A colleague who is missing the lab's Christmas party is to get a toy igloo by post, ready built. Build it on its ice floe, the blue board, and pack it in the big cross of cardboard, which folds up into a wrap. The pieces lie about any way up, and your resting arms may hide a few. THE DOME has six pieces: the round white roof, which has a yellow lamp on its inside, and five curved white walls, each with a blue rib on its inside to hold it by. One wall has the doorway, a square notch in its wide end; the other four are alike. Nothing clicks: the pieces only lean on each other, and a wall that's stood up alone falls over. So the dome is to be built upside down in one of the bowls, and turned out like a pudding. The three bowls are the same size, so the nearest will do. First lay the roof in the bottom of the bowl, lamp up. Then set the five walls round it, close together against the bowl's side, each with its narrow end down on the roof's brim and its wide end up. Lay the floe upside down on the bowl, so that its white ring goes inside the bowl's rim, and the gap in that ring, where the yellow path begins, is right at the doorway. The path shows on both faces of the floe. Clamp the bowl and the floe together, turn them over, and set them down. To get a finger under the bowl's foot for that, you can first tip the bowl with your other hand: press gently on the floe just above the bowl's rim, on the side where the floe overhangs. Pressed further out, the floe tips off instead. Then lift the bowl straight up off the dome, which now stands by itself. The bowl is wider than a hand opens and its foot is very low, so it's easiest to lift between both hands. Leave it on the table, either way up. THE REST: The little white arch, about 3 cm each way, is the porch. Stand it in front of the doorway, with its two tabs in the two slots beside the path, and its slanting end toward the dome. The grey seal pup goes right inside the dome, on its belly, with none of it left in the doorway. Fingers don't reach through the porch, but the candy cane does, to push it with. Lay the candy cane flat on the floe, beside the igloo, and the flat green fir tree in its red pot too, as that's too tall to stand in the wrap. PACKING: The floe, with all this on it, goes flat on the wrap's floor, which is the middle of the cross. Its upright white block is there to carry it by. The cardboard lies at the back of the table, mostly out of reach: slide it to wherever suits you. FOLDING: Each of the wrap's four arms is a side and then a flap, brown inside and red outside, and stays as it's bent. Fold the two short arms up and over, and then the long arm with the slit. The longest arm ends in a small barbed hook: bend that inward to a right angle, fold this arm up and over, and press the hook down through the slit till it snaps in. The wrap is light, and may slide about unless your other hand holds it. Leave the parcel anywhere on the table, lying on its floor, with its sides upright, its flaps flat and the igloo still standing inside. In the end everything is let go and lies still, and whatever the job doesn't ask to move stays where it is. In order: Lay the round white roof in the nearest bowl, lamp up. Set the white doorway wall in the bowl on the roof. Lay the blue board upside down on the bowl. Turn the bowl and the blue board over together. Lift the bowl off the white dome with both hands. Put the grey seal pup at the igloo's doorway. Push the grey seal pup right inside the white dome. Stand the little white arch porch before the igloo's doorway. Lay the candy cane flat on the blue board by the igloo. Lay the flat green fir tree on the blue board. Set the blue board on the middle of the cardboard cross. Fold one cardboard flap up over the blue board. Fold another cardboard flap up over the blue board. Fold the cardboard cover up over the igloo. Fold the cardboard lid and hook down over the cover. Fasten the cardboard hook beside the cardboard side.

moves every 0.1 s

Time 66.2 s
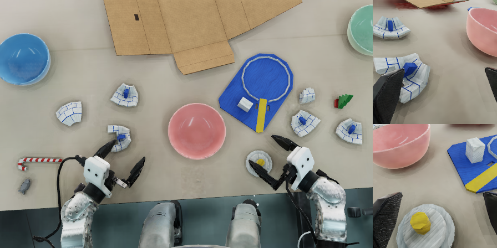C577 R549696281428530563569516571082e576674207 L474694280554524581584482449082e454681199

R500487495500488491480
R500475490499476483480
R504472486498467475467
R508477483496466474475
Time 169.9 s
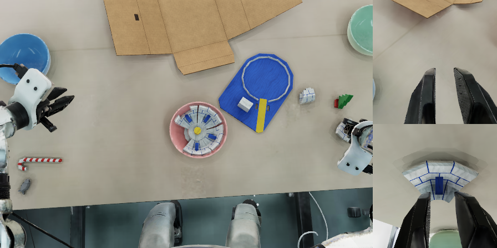C577 R607699293518592535409502542024e585632243 L447666305552564557574500432019e434633236

R505506500
R505506500
R504507501
R504505500
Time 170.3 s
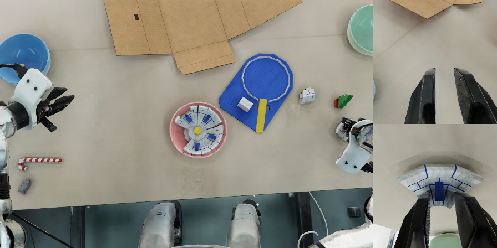C577 R607701294518592535409501542024e584633245 L447665305552564557574500432019e434633236

R504502498
R503501497
R503501497500501500476
R503502497500501500476
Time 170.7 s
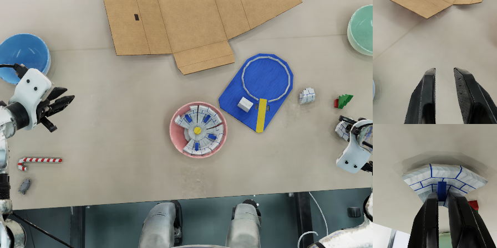C577 R607701295518592535409501542009e584634245 L447665305552564557574500432019e434633236

R502501497500501500490
R502501496499502500494
R502501496499502500494
R503501496499501500494
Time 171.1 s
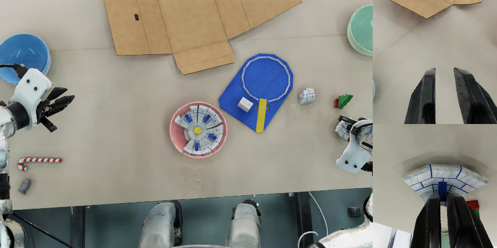C577 R608701295519592536409502542008e584634245 L447665305552564557574500432019e434633236

R502501496
R502501496
R502501496
R502501496
R502501496
R502501496
R502501496
R501501497
R501501498
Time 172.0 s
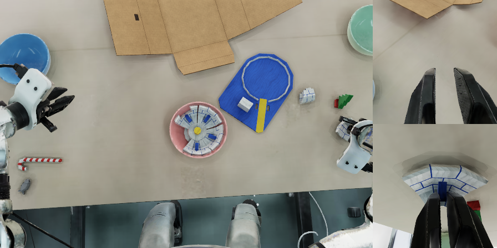C577 R608701294519592535409502542008e584634245 L447665305552564557574500432019e434633236

R501501498
R501501498
R501501498
R501501498
R501501498
R501501498
R501501498
R501501498
hold
R500492499
R500483499
R494469507503501501494
R487460514506500502494
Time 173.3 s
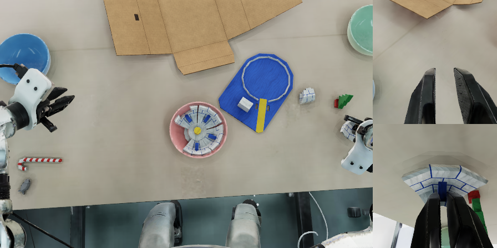C577 R608695294519592535410502544008e585630243 L447665305552564557574500432019e434633236

R470458527512502506494
R456460537516503510494
R445465541517506514494
R442466541517509516494
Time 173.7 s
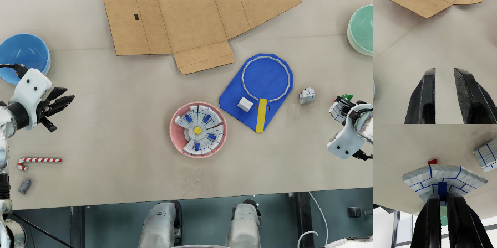C577 R595684303513588547414486549008e585626241 L447665305552564557574500432019e434633236

R439471534513512519494
R437474529510513521494
R434480522504514524494
R433484516499515526494
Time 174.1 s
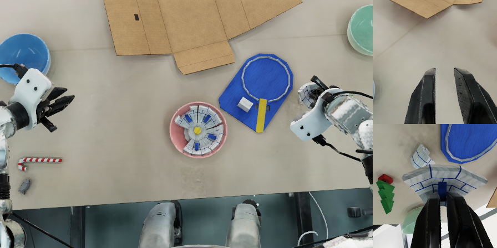C577 R575679310501587550429466562008e583626244 L447665305552564557574500432019e434633236

R432488508493515527494
R431490502489515527494
R430492494484513527494
R428494488480511528494
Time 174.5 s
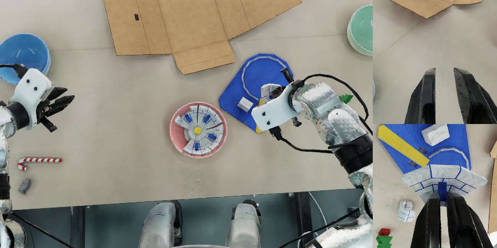C577 R552679307483593534453462580008e579627250 L447665305552564557574500432019e434633236

R429496483477508527494
R430497481476505526494
R438498481477503523494
R445500480477501521494
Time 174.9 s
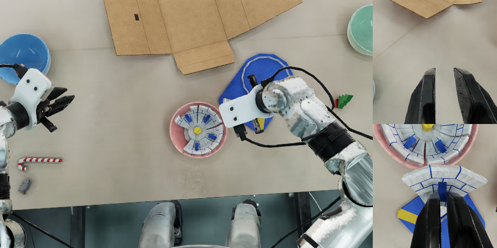C577 R531682299460592505467481592008e573630257 L447665305552564557574500432019e434633236

R453500483480499517494
R458499486483498515494
R463499488485498514494
R466500489486498513494
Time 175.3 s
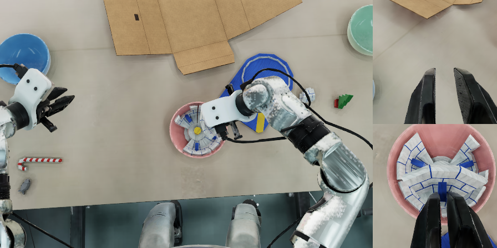C577 R518686292447583483468499595008e567635261 L447665305552564557574500432019e434633236

R476496495493498510494
R486491500498499506494
R492489502501499504494
R492490502502499503494
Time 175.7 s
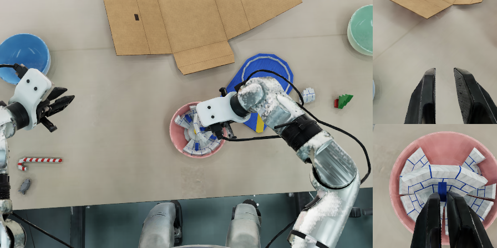C577 R516687290444580478468503595008e566638262 L447665305552564557574500432019e434633236

R492490502502498503494
R492490502502498503494
R492490502502499503494
R492491502502499503494
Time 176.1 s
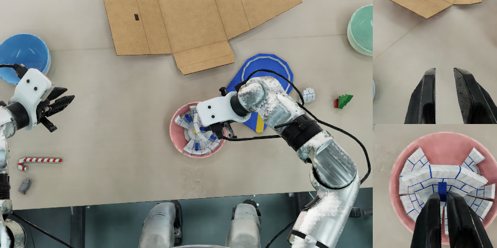C577 R516687291444580478467503594008e566638262 L447665305552564557574500432019e434633236

R492491502502499503494
R492491502502499503494
R492491501502499503494
R492490501502499503494
R492490502502499502494
R492490502502499502494
R492490502502499502494
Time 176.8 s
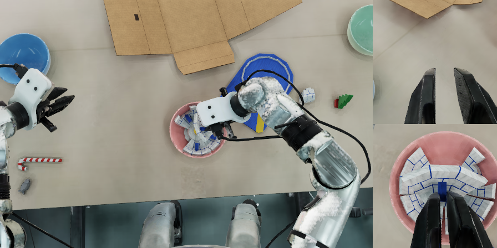C577 R516687290444580478468503595008e566638262 L447665305552564557574500432019e434633236

R492490502502498503494
R492490502502498503494
R492490502502498503494
R492490502502499503494
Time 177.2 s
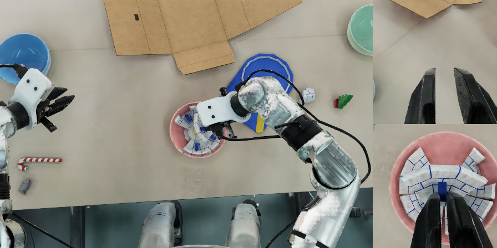C577 R516687290444580478467503594008e566638262 L447665305552564557574500432019e434633236

R492490502502499503494
R491490502502499503494
R492491501502499503494
R492491501502499502494
R492490502502499502494
R492491502501499502494
R492490502502499503494
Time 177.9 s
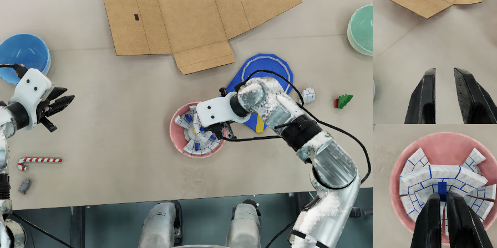C577 R516687290444580478467503594008e566638262 L447665305552564557574500432019e434633236

R492490502502499503494
R493490502502499503494
R493490502502499503494
R492490502502499503494
R485493501502500504494
R478496499502501506494
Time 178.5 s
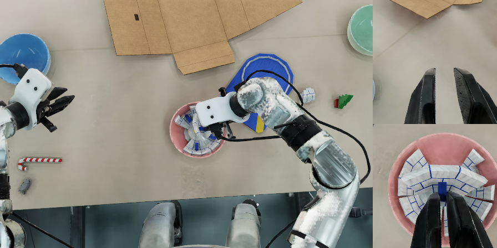C577 R515687290443579479468502595008e565638262 L447665305552564557574500432019e434633236

R472498497501501508494
R470498496501501508494
R471498497502501508494
R473499497502502507494
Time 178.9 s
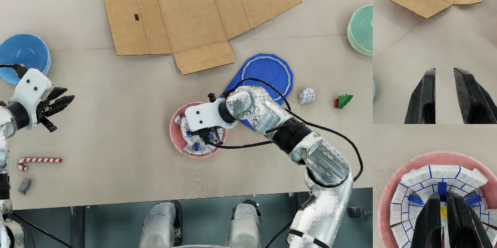C577 R508690289438576480471501596008e564641263 L447665305552564557574500432019e434633236

R478503498502501506494
R484505499502500504494
R488502501502499503494
R492501502503499500494
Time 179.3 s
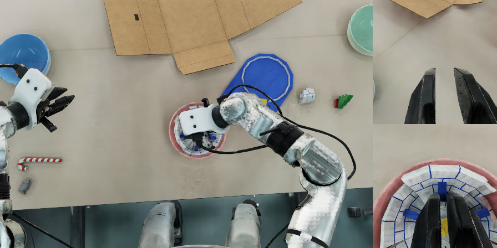C577 R504694288435574481473501596008e563643263 L447665305552564557574500432019e434633236

R494502502503498497494
R496503501503498496494
R496503502503498496494
R498502503503499496494
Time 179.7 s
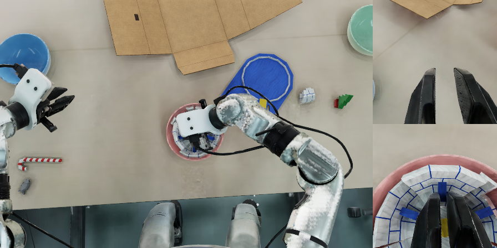C577 R503695287437576481471500596008e561643264 L447665305552564557574500432019e434633236

R499504503504499493494
R501507504505500489494
R502507503504500490494
R503506504503501493494
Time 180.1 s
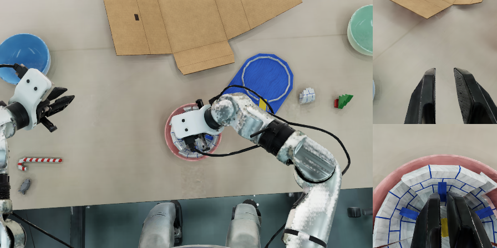C577 R503696287442580482469500595008e560642264 L447665305552564557574500432019e434633236

R502505504503502496494
R502505504503502496514
R502504504503502496514
R503504502501501497509
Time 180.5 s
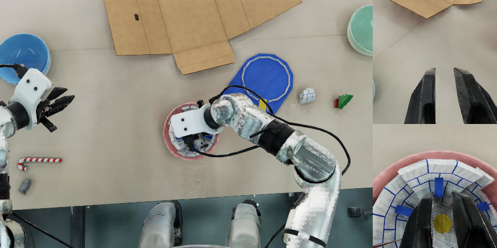C577 R503696288443581485472498596019e560642264 L447665305552564557574500432019e434633236

R502503500500499497500
R502503500
R502503499500499497500
R501503499
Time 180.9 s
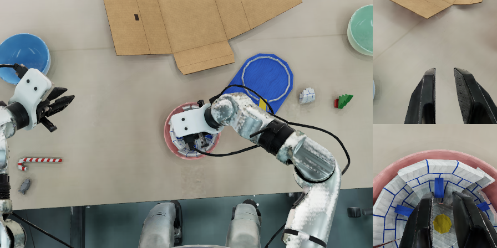C577 R503696289443581485471498596019e560642264 L447665305552564557574500432019e434633236

R501503499
R501503499
R501503499
R501503499
R501503499
R501503499
R501503499
R501501499
R502500499
R504500499
R505500500
R504501499
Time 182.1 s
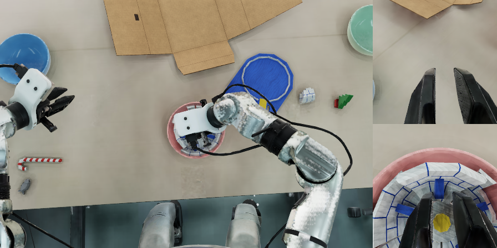C577 R505696289444581485472498596020e560642264 L447665305552564557574500432019e434633236

R503500498
R503500498
R502499498
R500498498
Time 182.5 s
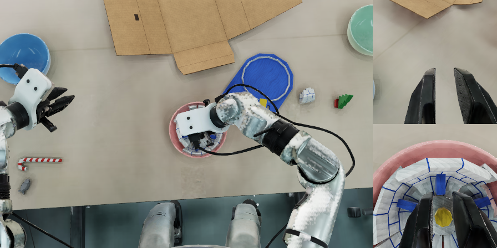C577 R507697289445582485473499596020e561641264 L447665305552564557574500432019e434633236

R500498498
R499497498
R498497498
R497496499
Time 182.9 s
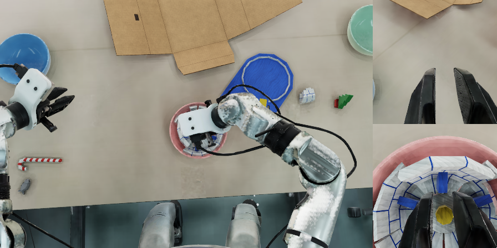C577 R507697289445582485473499596020e562641264 L447665305552564557574500432019e434633236

R497496499
R497496499
R497496499
R496496500
R496496500
R497496500
R496496499
R496496500
R496496500
R496496500
R496496500
R496496500
R496496500
R496496499
R497496500
R496496500
R496496500
R496496500
R496496500
R496496500
R496496500
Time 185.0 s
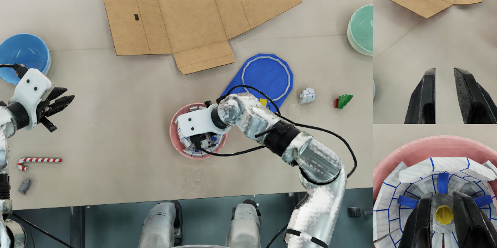C577 R508697288446583484472500596020e562641264 L447665305552564557574500432019e434633236

R497496501
R497496501
R497497501
R497497502
R497497502
R498497501
R498497502
R498497502
R498497502
R498497502
R497496501500500502500
R495495500498500503500
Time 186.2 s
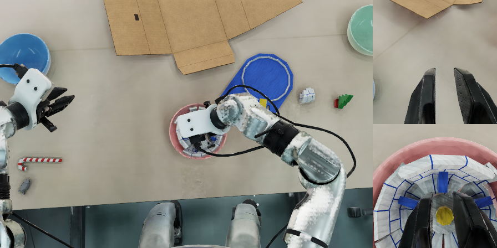C577 R507697288446583483471500596020e562642264 L447665305552564557574500432019e434633236

R494495499497501505500
R494496499496501505500
R493496498495501506500
R493496499495501506500
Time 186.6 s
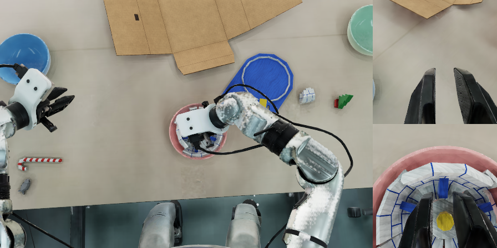C577 R506696287443580480471503596020e561642264 L447665305552564557574500432019e434633236

R495496499497501505500
R496497499498501503500
R497497499499501502481
R498498500499501502481
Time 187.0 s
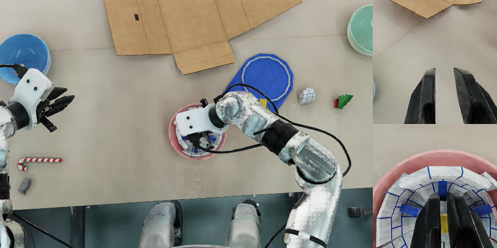C577 R505696287442578479471504596008e561643264 L447665305552564557574500432019e434633236

R498498500499501502493
R499498500499501502494
R499498500499501502494
R499498500
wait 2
R499499500
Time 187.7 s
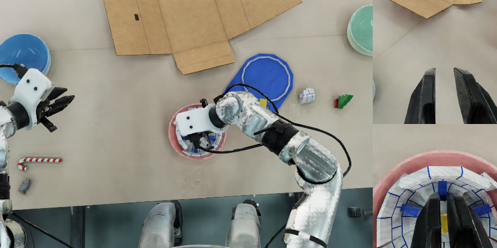C577 R505696287441578479471504596008e561643264 L447665305552564557574500432019e434633236

hold
hold
R499495500
R499492500
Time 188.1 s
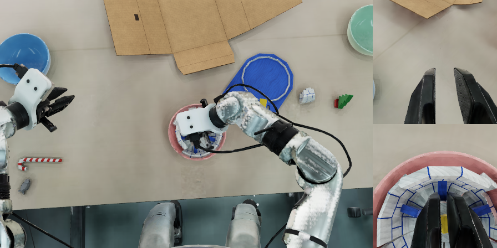C577 R505695287440577479471504596008e561643264 L447665305552564557574500432019e434633236

R498489501500501503494
R496486501501501506494
R495485501501501509494
R493485500501501512494
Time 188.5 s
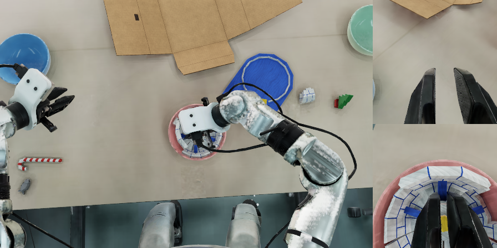C577 R504691287435573479472503596008e563642263 L447665305552564557574500432019e434633236

R494490500500501509494
R496493500501500505494
R498496501
R499498501
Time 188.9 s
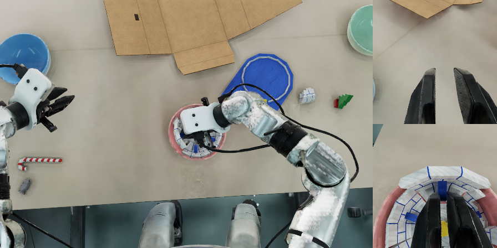C577 R503690287431569479472501596008e564643263 L447665305552564557574500432019e434633236

hold
hold
hold
R497502500
R495505499
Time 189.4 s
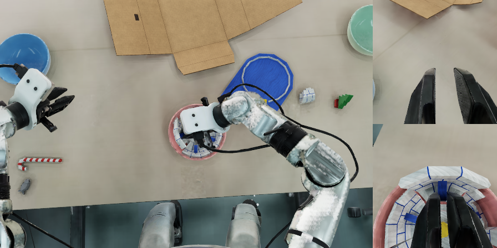C577 R503690287430569479472501596008e564643263 L447665305552564557574500432019e434633236

R494508499
R495510499
R498511500501500498494
R500512501502499495494
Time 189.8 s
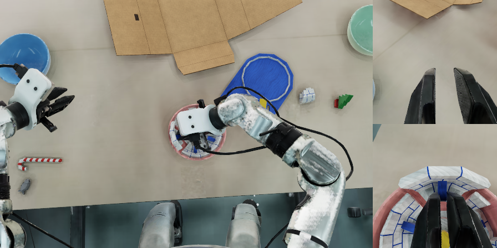C577 R501692286430568479473501596008e562644263 L447665305552564557574500432019e434633236

R502511500503499491494
R503510500503499489494
R503508501504499487494
R503508501504500487494
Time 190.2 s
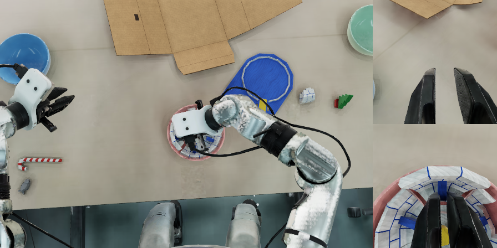C577 R501694287438576482473501596008e561643264 L447665305552564557574500432019e434633236

R504508501504500486494
R505507500504500487494
R505507501504499486494
R505506501504499486494
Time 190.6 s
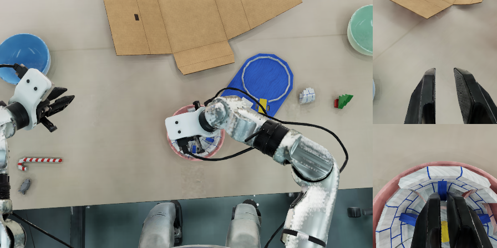C577 R502696286447583484473501596008e558640265 L447665305552564557574500432019e434633236

R505506502504499486494
R506506502504500487494
R507505503504500487494
R507504503505500487494
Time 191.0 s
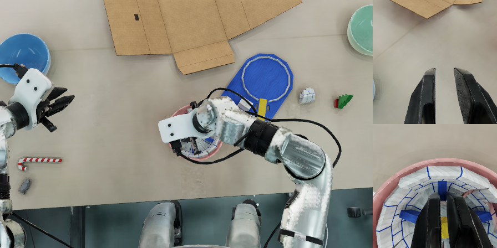C577 R502697286459590487473502596008e554638266 L447665305552564557574500432019e434633236

R506504503504500490494
R505503503503500494494
R504502503502499497494
R503501504502499497494
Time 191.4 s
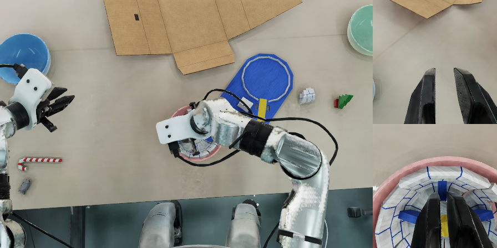C577 R503698286465593488473502596008e553637267 L447665305552564557574500432019e434633236

R503501504502499497494
R503501503502499498494
R503500503502499498494
R503500503502499498494
R503500503502500498494
R503501503502499498494
R503500503502499498494
R503500504502500498494
R503500503502499498494
R503501503502499498494
R503500503502499498494
R503500503502499498494
R503500503502499498494
R503501503502499498494
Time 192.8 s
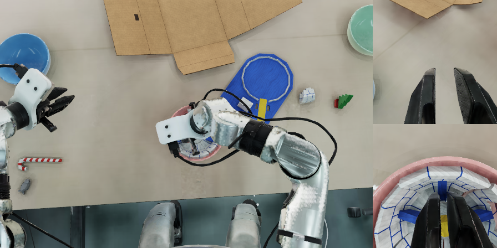C577 R503698286466593488472502596008e552637267 L447665305552564557574500432019e434633236

R503501503502499498494
R502500503
R502500503
R502500503
R502500502
R502500503
R502500503
R502500503502500499514
R502500502502500499506
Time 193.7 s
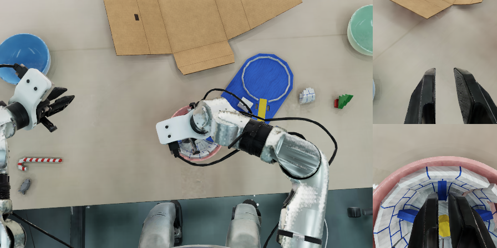C577 R503698287466593488472502596011e552637267 L447665305552564557574500432019e434633236

R502500502
R502500503
R502500503
R502500503
R502500503
R502500503501500498507
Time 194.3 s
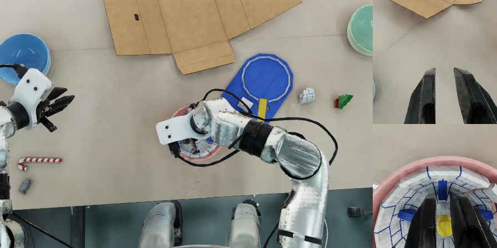C577 R503698286466593489472501596015e553637267 L447665305552564557574500432019e434633236

R502500503501500498507
R502500503
R502500502
R501501502
R501500502
R501500503
R502499503
R504493503
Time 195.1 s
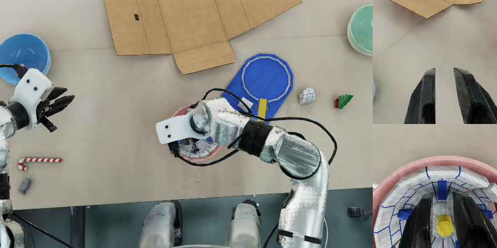C577 R503698287466594489472502596020e553636267 L447665305552564557574500432019e434633236

R506488503
R510478504
R512470504
R514464504
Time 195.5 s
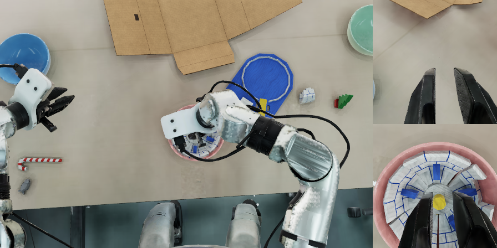C577 R508690289468594491472500596020e555631266 L447665305552564557574500432019e434633236

R514463502
R507477499
R502490499
R499498499
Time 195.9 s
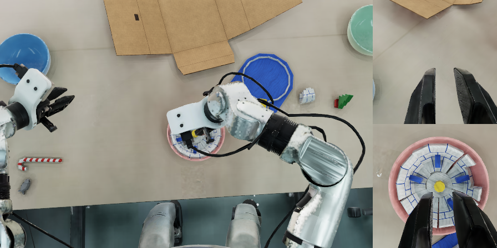C577 R510683289468594490471501596020e558627264 L447665305552564557574500432019e434633236

hold
hold
hold
hold
R519503513501515507511
